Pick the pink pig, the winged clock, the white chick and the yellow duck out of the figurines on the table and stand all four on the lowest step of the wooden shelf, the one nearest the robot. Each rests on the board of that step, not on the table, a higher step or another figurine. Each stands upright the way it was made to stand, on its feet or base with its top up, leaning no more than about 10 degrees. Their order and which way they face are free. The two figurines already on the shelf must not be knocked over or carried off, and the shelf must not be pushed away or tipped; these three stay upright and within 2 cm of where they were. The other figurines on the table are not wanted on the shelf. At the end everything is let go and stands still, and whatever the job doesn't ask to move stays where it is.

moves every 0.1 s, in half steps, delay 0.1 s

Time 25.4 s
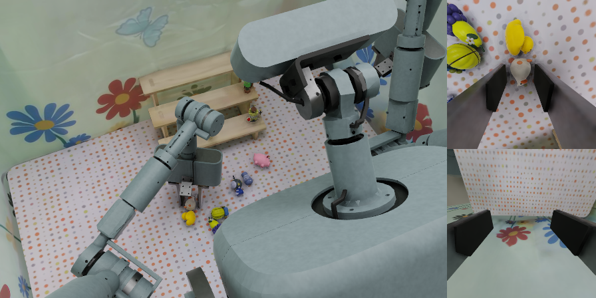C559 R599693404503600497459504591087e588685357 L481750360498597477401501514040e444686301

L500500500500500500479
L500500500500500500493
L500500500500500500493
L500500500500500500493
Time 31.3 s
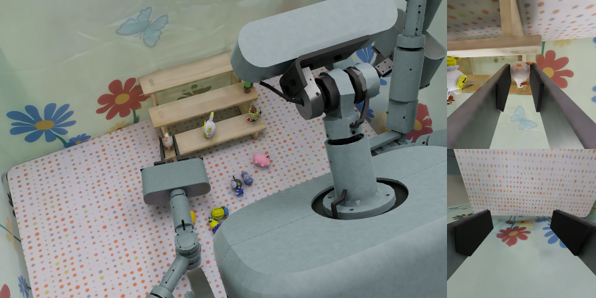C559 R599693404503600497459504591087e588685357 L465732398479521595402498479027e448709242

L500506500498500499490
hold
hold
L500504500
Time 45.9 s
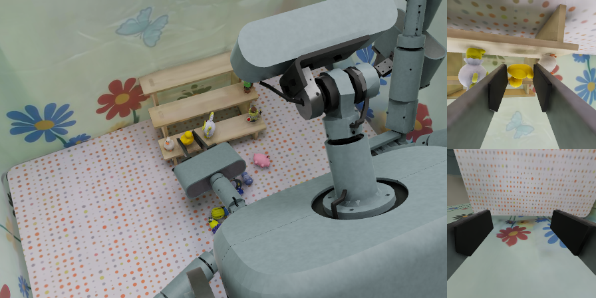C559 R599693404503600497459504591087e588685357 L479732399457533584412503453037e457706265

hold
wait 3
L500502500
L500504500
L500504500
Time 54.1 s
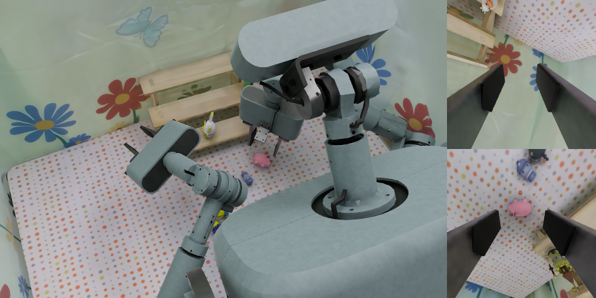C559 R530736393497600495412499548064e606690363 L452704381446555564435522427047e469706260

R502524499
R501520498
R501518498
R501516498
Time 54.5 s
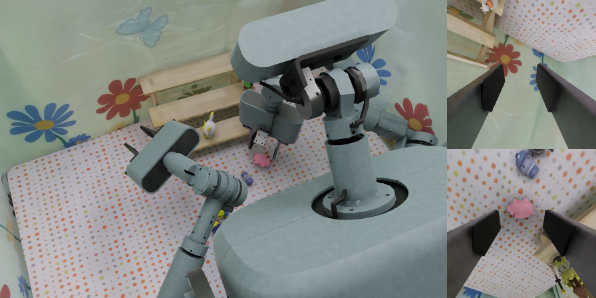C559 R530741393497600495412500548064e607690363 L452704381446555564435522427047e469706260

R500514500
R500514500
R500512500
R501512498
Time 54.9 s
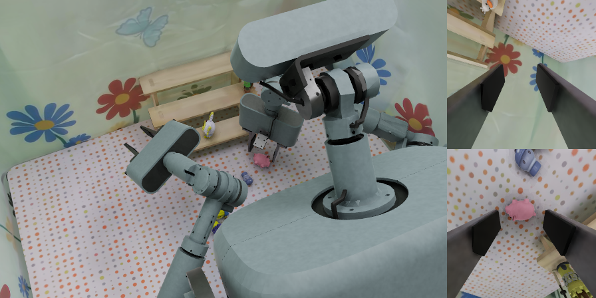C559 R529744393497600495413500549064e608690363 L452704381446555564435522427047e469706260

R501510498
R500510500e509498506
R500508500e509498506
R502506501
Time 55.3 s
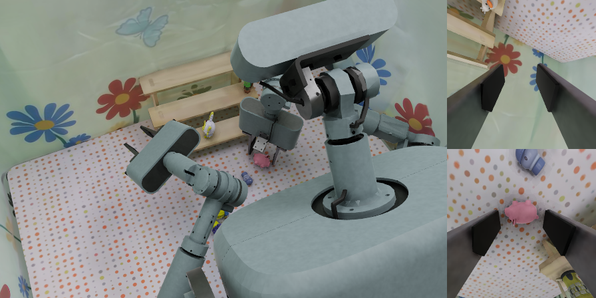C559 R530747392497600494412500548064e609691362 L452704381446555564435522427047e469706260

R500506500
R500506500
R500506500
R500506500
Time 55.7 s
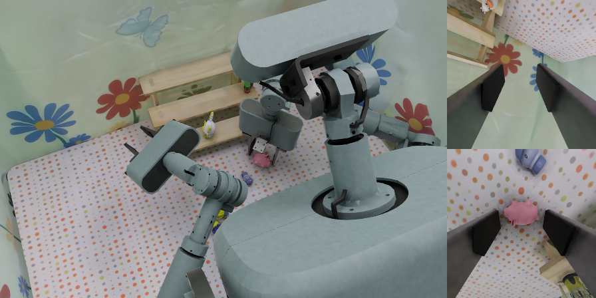C559 R529747392497600494412500548064e609691363 L452704381446555564435522427047e469706260

R500504500
R501504498
R500504500
R500506500
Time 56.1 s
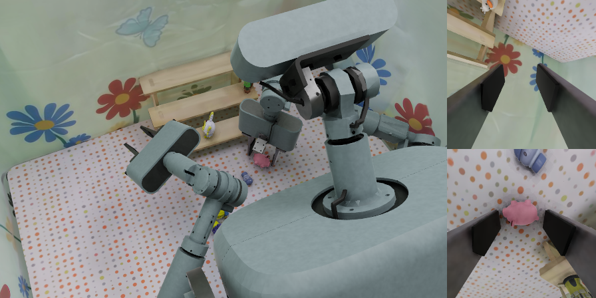C559 R529748393497600495412500548064e609691363 L452704381446555564435522427047e469706260

R500504500
R500504500
R500506500
R501506498
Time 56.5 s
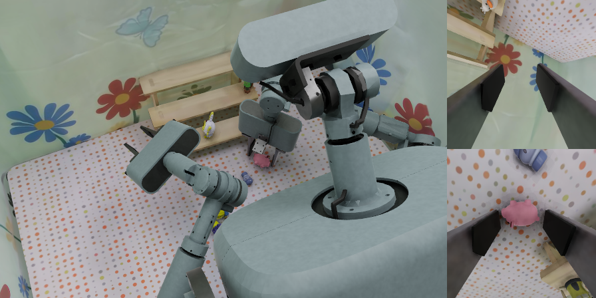C559 R529749393497600495413500549064e609691362 L452704381446555564435522427047e469706260

R501504498
hold
hold
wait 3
R500500500500500500478
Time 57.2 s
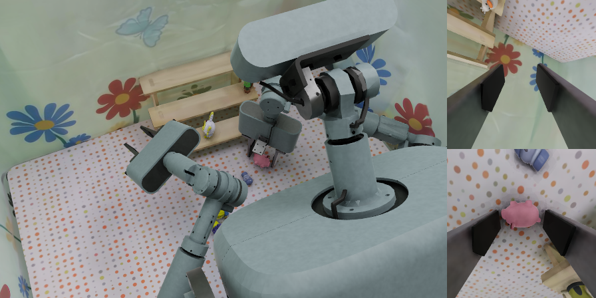C559 R529750392497600495413500548064e609691362 L452704381446555564435522427047e469706260

R500500500500500500478
R500502500500500500493
R500500500500500500493
R500500500500500500493
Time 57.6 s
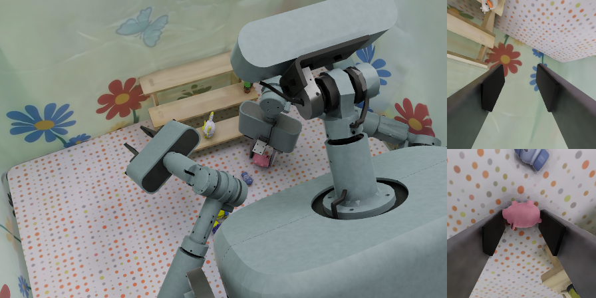C559 R529750392497600495413500548051e609691362 L452704381446555564435522427047e469706260

R500494500
R500486500
R498476499
R495464496
R494468498508496500490
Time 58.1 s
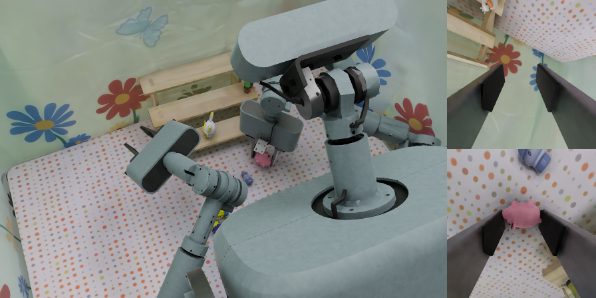C559 R530747392498600495412501548051e609691362 L452704381446555564435522427047e469706260

R494476500515492500490
R495478496521488499490
R493478496528486497490
R493478496530484498490
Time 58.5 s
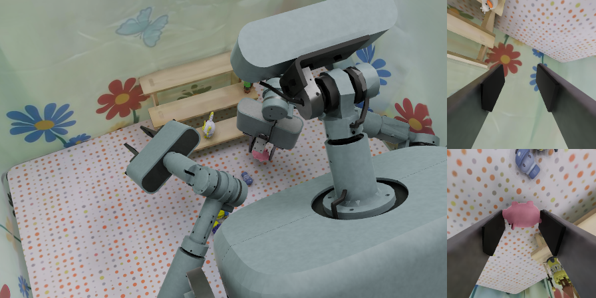C559 R528741392498600508409495541051e609691363 L452704381446555564435522427047e469706260

R493478496532482498490
R493480496532482498490e498524462
R493480496530484498490e495528451
R491482489530484498490
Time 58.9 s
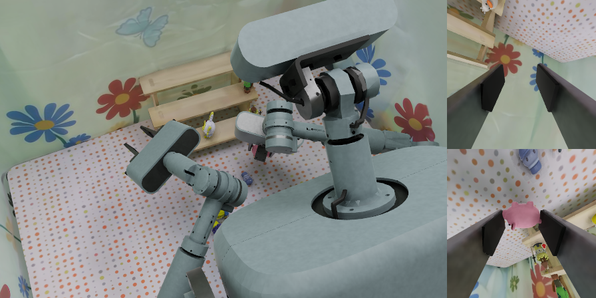C559 R527736392497595532404488527051e610693359 L452704381446555564435522427047e469706260

R490480491530482498490
R493478496530484498490e506520469
R493478496530484498490e505538429
R492482490529484500490
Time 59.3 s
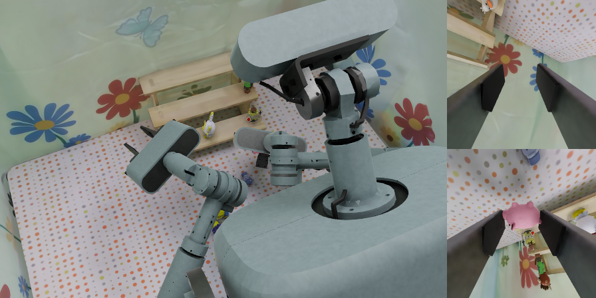C559 R526731392494585553402486512051e611697353 L452704381446555564435522427047e469706260

R492482490530484498490
R494482492528484497490e515534407
R494482490528484497490e521530408
R496484491530486498490
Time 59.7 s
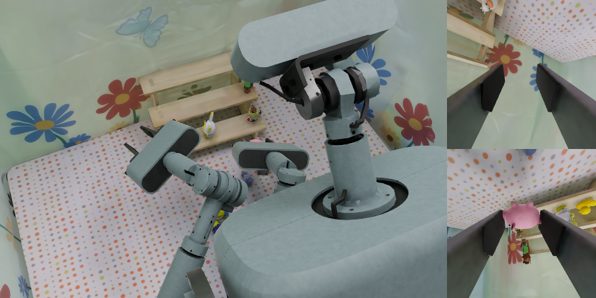C559 R523725390486570570401486494051e614704335 L452704381446555564435522427047e469706260

R494482492530484498490
R494480492530484498490e536516435
R496482493530484498490e537512440
R500494494515492498490
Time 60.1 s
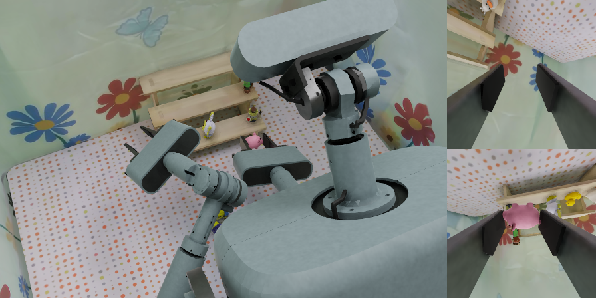C559 R520720389477552582403489479051e620708323 L452704381446555564435522427047e469706260

R503504497
hold
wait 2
R491504516504498499490e498500506
R469512554516494500490e495498519
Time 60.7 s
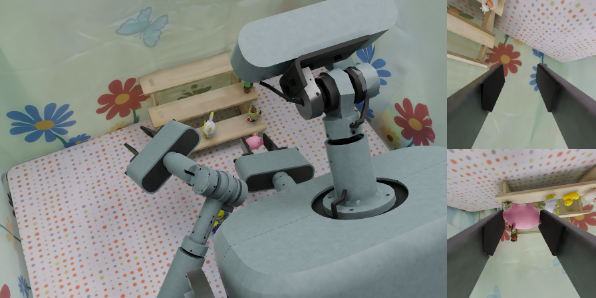C559 R520720389475548584403492476051e623709320 L452704381446555564435522427047e469706260

R449528590525492499490e487494534
R443544603526488495490e483492541
R454548593522486494490e486492538
R475540562512492493490e491494525
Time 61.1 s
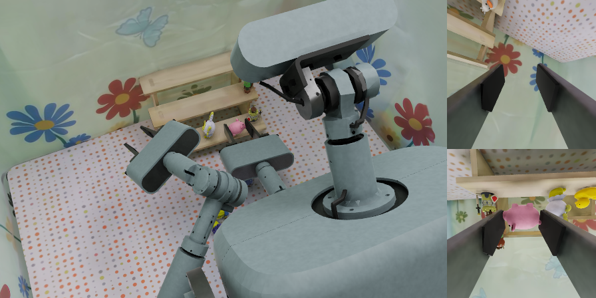C559 R509727406468534589406498467051e621708326 L452704381446555564435522427047e469706260

R493516525e494498509
R499500504
hold
hold
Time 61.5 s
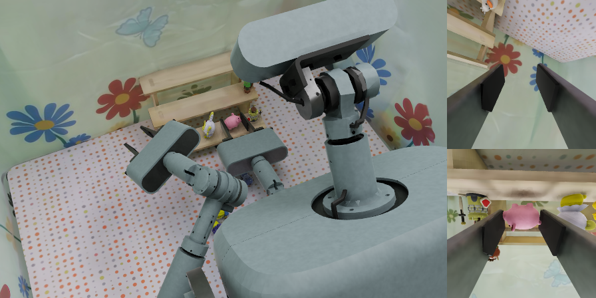C559 R508731413468531589406502466051e619707328 L452704381446555564435522427047e469706260

hold
R500502500
R500504500498500499490
R500506500e495506465
R502506501496500499490e493506459
R503508497
R501506498
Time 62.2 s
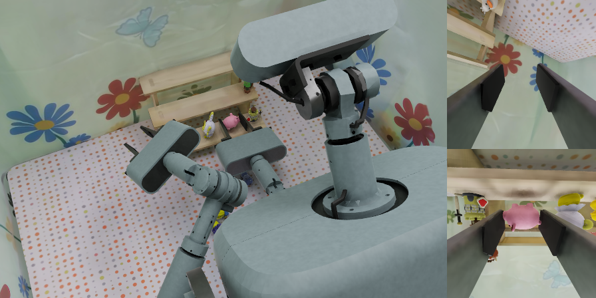C559 R507731412467533589406501465051e618708323 L452704381446555564435522427047e469706260

R500506500498500499490
R500504500496500499490e493502479
R500504500e492502477
R502506499496500499490
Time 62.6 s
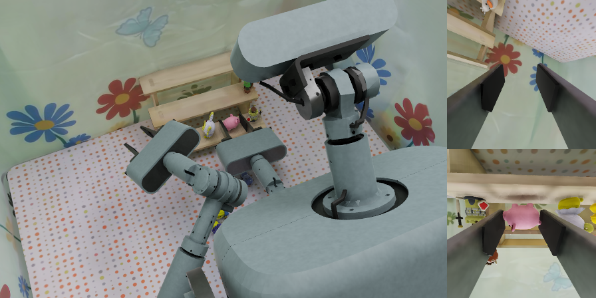C559 R507732412468535588406501465051e617708321 L452704381446555564435522427047e469706260

R502506499
R500506500498500499490
R500506500
R500504500
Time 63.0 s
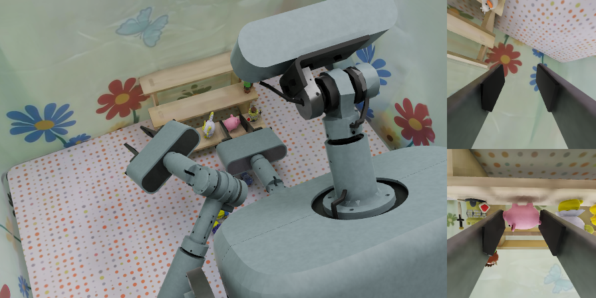C559 R507733412468536588406501465051e617708320 L452704381446555564435522427047e469706260

R500504500
R500506500
R500506500
R500506500
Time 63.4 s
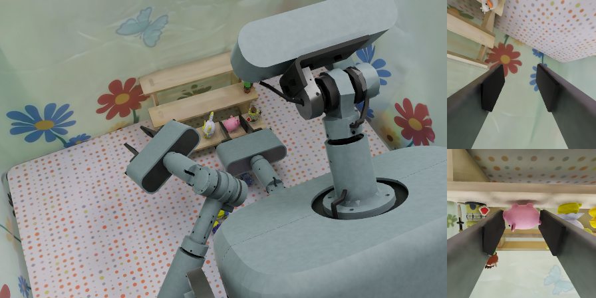C559 R507734412468536587406501465051e617708320 L452704381446555564435522427047e469706260

R500506500
R500504500
hold
R500500500
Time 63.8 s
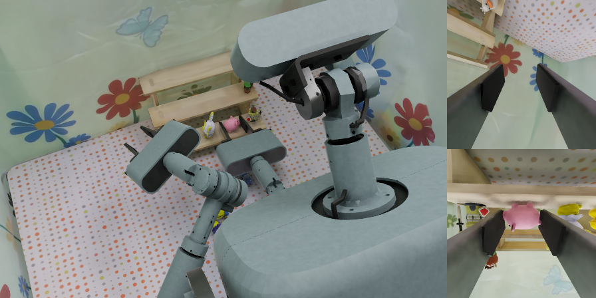C559 R507734412468536588406501465051e617708320 L452704381446555564435522427047e469706260

R500498500
hold
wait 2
R500500500500500500514
R500500500500500500513
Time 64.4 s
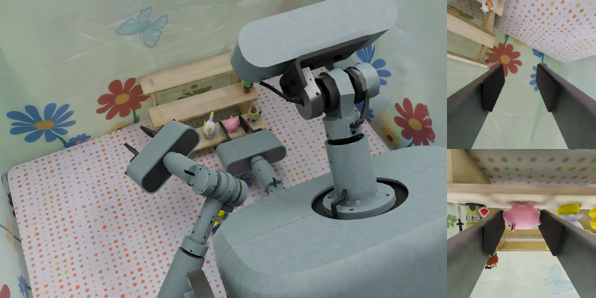C559 R507734412468536587406501465055e617708320 L452704381446555564435522427047e469706260

hold
hold
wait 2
R501496496
R505492491
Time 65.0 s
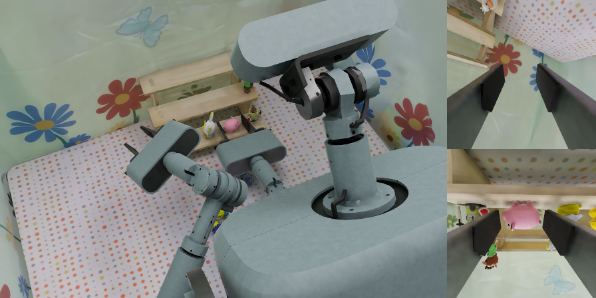C559 R507734412468536587406501465063e617708320 L452704381446555564435522427047e469706260

R507484483
R509478475
R511468466
R515462459
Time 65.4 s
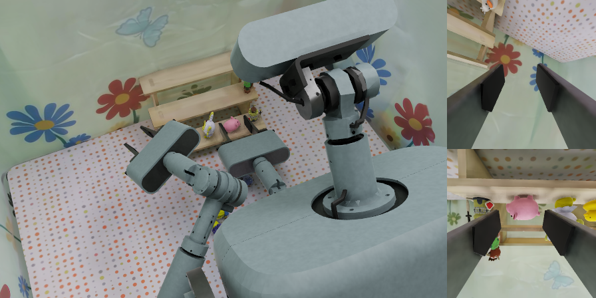C559 R509730408468536587406501465063e618708316 L452704381446555564435522427047e469706260

R518454449e511504443
R520448443e510502432
R512472464
R503496490
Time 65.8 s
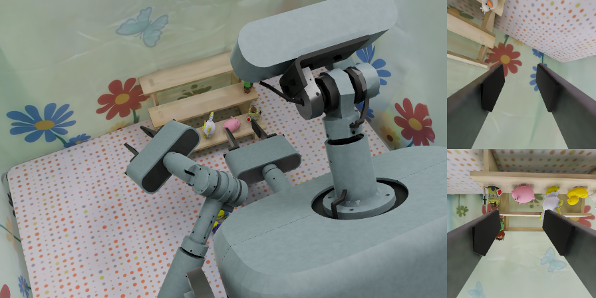C559 R513721398468536587406501465063e621709307 L452704381446555564435522427047e469706260

hold
hold
hold
hold
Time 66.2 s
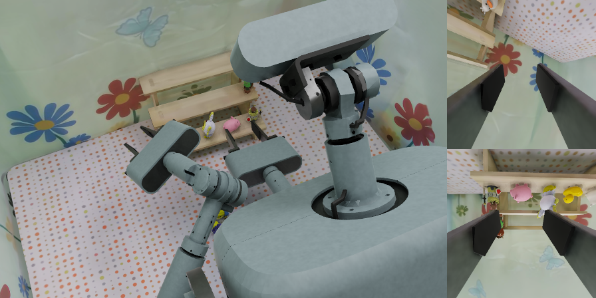C559 R513720397467536587406501465063e621709306 L452704381446555564435522427047e469706260

hold
hold
hold
hold
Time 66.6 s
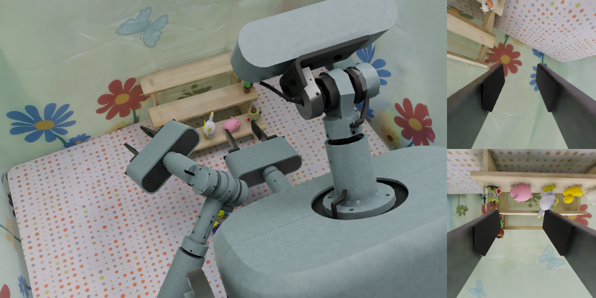C559 R513720397467536587406501465063e621709306 L452704381446555564435522427047e469706260

hold
hold
hold
hold
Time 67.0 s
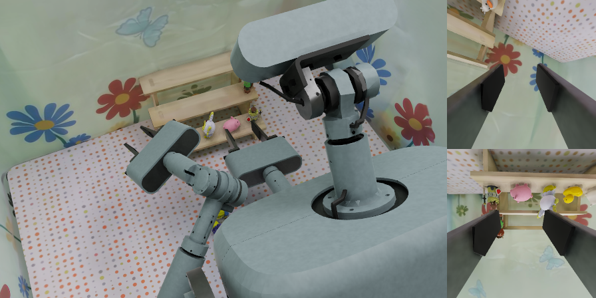C559 R513720397467536587406501465063e621709306 L452704381446555564435522427047e469706260

done
